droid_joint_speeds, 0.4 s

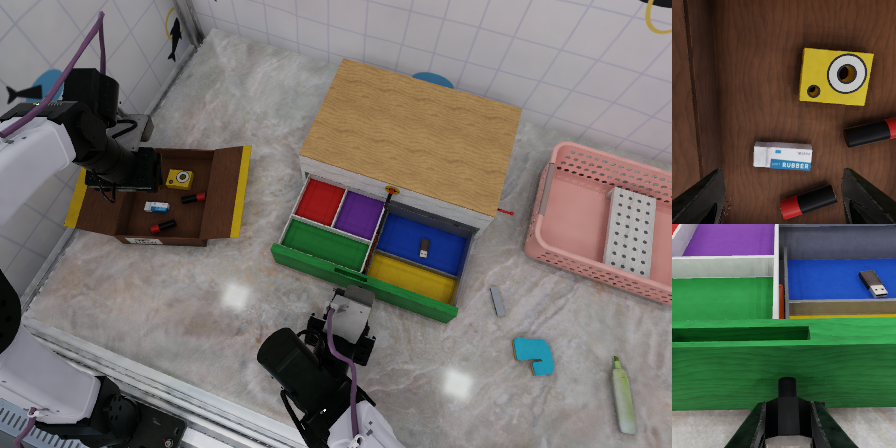R joints 67 118 58 8 55 45, 299 29 51, 90 0 -44, 0 -100 0, 20. L joints 20 106 77 -49 0 2, 359 446 82, 19 8 -98, 33 -94 -2, 55. Camera 144 0 753, 36 14 -92, 35 -94 0

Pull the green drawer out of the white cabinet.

[0.12, -0.03, -0.02, -0.16, 0.08, 0.18, 0.91, 0.00, 0.00, 0.00, 0.00, 0.00, 0.00, 0.40]
